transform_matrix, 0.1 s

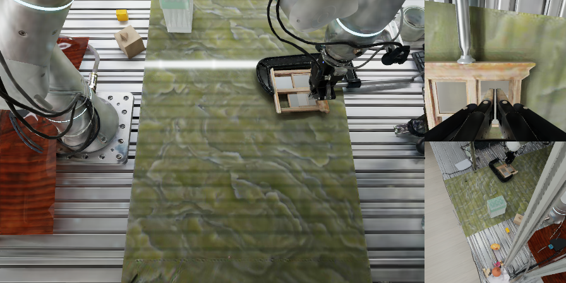R 629 86 35, 0 0 -100, 10 -100 0, 0. Camera 348 -346 818, 0 35 -94, 100 1 0
matrix: 0.995 0.098 0.004 0.629 0.098 -0.995 -0.004 0.086 0.004 0.004 -1.000 0.035; gripper: 0.000

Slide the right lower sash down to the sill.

matrix: 0.995 0.099 0.002 0.600 0.099 -0.995 -0.004 0.083 0.001 0.004 -1.000 0.036
